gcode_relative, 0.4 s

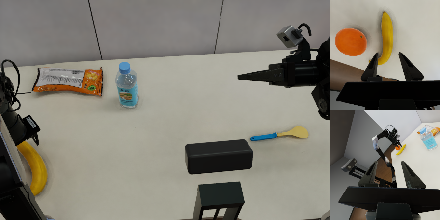R 282 -128 300, 0 100 1, 65 0 -76, 68. L 272 424 76, 4 1 -100, 61 -79 1, 57. Camera -180 93 854, 57 -5 -82, -8 -100 0

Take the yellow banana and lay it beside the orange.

T1 G91 G1 X0.0 Y0.0 Z0.0 A0.0 B0.0 C0.0 S68.3
T2 G91 G1 X-3.5 Y-1.1 Z27.4 A0.1 B-0.2 C0.0 S57.6
